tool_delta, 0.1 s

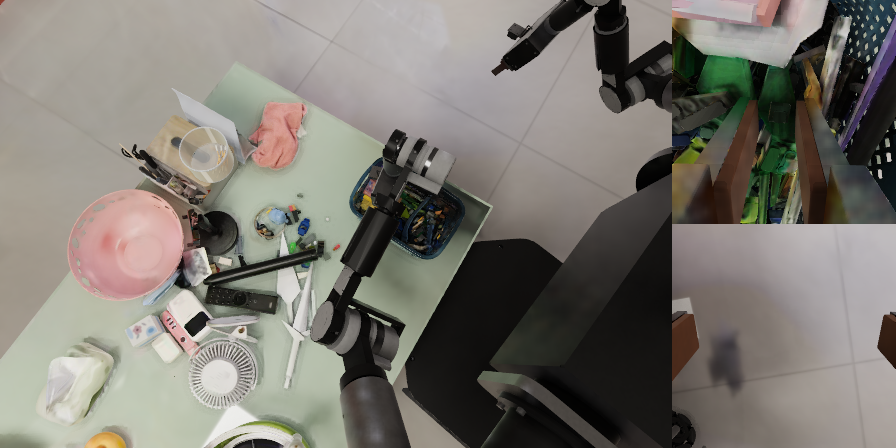R 413 988 688, -22 96 17, 67 2 74, 74. L 136 1048 377, 11 99 8, 40 -12 91, 15. Camera 1146, 0 96 27, 100 0 0

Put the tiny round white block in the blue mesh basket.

L500500495500500500499
